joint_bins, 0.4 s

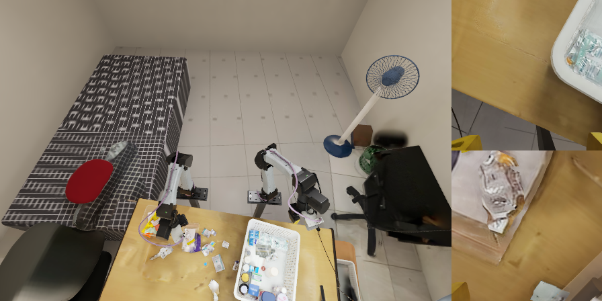R joints -7 80 58 -65 -2 -41, 235 -256 94, 7 3 -100, 54 -84 1, 73. L joints 38 68 85 -84 8 16, 198 354 265, 40 14 -91, 33 -94 0, 55. Camera 482 18 1269, -54 -3 -84, -6 100 0

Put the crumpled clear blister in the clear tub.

139 134 128 133 128 139 199 128 128 128 128 128 128 149
